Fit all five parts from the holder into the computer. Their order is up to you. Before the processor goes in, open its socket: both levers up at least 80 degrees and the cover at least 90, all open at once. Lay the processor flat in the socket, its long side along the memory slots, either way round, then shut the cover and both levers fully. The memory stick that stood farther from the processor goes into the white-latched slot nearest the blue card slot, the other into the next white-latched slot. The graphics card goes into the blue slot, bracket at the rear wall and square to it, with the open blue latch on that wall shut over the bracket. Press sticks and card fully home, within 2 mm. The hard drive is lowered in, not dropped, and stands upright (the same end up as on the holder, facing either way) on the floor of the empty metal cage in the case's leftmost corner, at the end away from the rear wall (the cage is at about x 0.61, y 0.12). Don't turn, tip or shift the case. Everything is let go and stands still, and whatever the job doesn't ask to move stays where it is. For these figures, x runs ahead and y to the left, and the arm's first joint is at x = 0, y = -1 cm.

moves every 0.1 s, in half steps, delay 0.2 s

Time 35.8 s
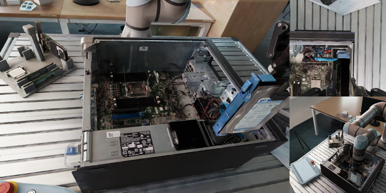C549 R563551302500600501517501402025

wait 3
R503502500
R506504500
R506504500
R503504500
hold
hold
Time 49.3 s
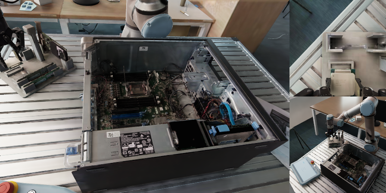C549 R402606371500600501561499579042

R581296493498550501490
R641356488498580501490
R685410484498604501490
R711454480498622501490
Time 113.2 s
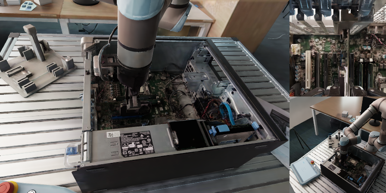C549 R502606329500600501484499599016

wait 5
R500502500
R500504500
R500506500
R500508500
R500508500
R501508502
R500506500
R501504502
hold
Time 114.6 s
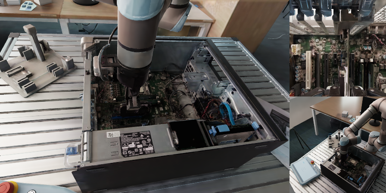C549 R502606329500600501484499599016

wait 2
R500504500
R500506500
R500508500
R500508500
R500508500
R500506500
hold
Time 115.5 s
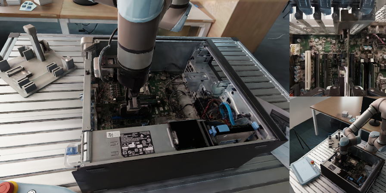C549 R502607329500600501484499599016

hold
hold
hold
R501502502500500500514
R501502502500500500510
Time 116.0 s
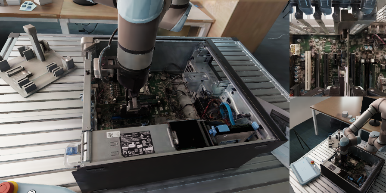C549 R502607329500600501484499599016

R501502502500500500510
R500502503500500500510
R500502500500500500506
hold
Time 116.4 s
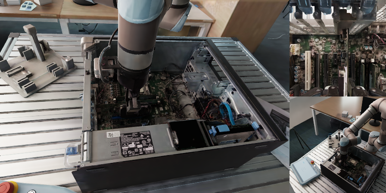C549 R502607329500600500484499599020

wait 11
R500482500
R500466500
R501420502500500500474
R504378502500500500474
R507332502500500497474
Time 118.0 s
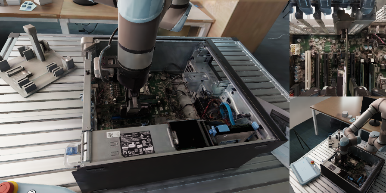C549 R502606329500600501484499599026

R510298502
R463312495502500485486
R414336487505500475500
R360394476505498461500
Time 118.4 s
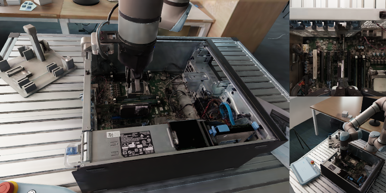C549 R503592329500600501484499599000

R319444470508498451500
R302476466508498445500
R295490464508500445500
R347538474506500455500
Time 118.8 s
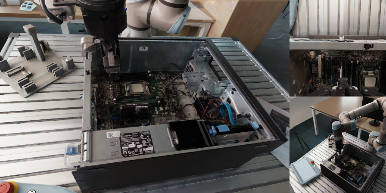C549 R492574327511599503483499599000

R402580485504500465500
R454594495502500477500
R489594499501500486500
R503570503502500493500
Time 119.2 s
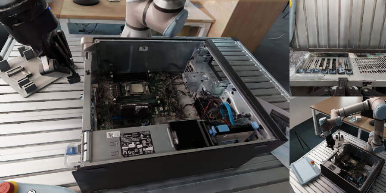C549 R470575323532595506483499598000

R507546502
R505526503
R504514502
R504508502
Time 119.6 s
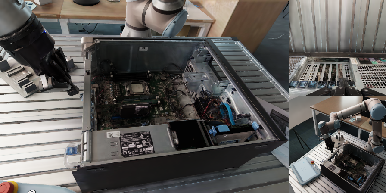C549 R468586323537593507483500598000

R503504500
R503504500
hold
hold
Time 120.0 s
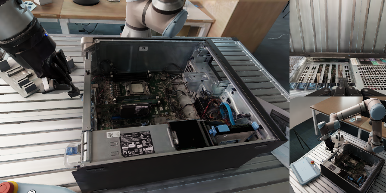C549 R468587323537593507483499598000

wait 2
R501508502
R498514501
R500522500
R500528500
R507528502
R514528504
R518520503
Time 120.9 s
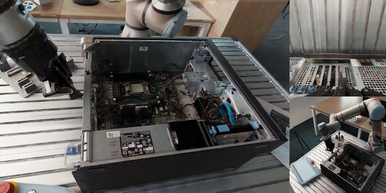C549 R469589323537593507483499598000

R520512504
R515506502
R510502502
R506498500
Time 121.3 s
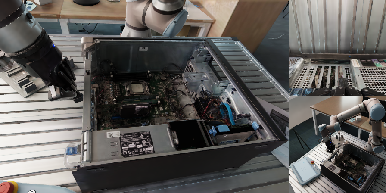C549 R470592323537593507483499598000

R506498500
R504498502
R504498502
R504498502
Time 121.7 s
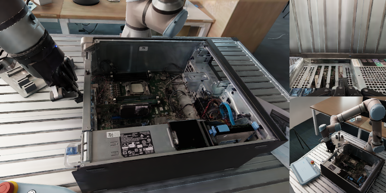C549 R471593323537593507483499598000

R504498502
R504498502
R504498502
R504498502
R504498502
R504498502
R487494498
R472490495
R459460493499500498540
R445432489498500501540
R455396491498500501540
R471366494500500500540
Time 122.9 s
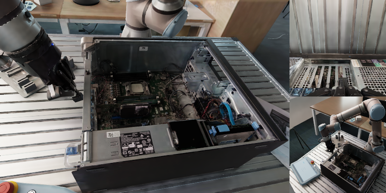C549 R469591323537593507483499598000

R482372497500500500532
R490386498500500500518
R494422500500500500505
R496450501498500501505
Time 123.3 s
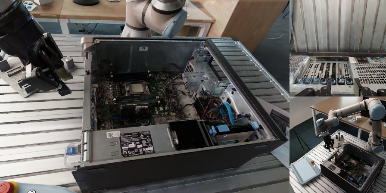C549 R465578322537593507483499598040

R496472501
R496484501
R496490501
R496492498
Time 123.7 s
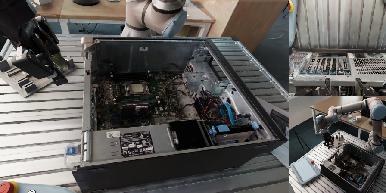C549 R465571322537593507483499599045

R496494498
R497496500
hold
hold
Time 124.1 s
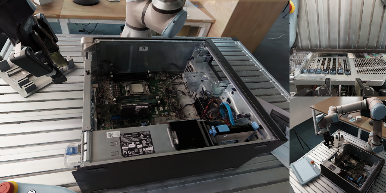C549 R465570322537593507483500599045

hold
hold
hold
hold
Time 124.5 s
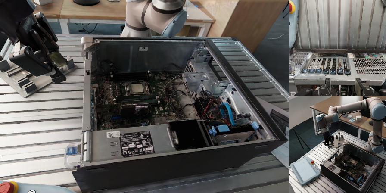C549 R464570322537593507483500599045

hold
hold
hold
hold
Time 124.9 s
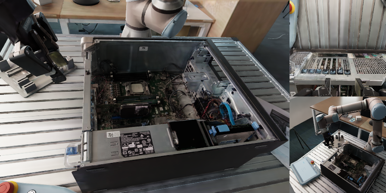C549 R464570322537593507483500598045

hold
hold
hold
hold
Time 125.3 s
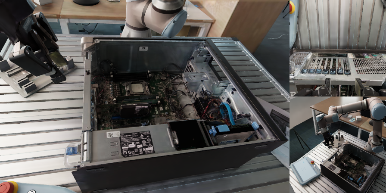C549 R464570322537593507483500598045

done
